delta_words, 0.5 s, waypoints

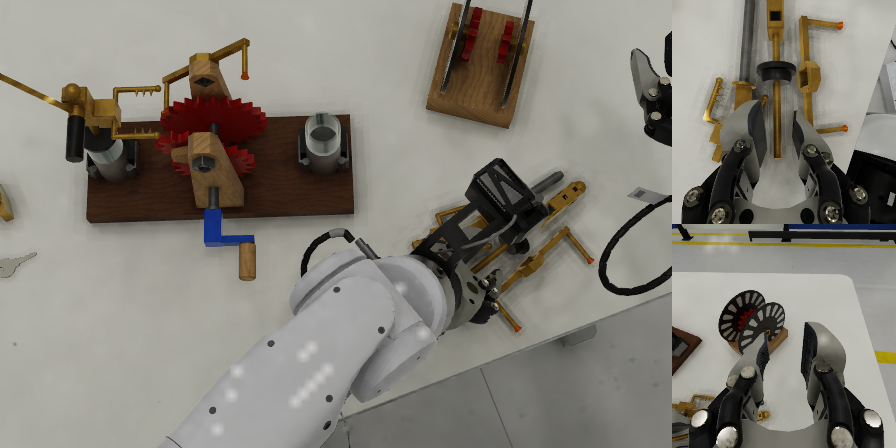R 272 721 390, -42 21 88, 90 0 43, 30. L 143 899 254, 52 75 41, 62 -1 -78, 25. Camera 925, 0 95 31, 100 0 0

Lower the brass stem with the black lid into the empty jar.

R right 1 away 1 tipaway 0 close 1 L away 1 tipaway 0 close 25
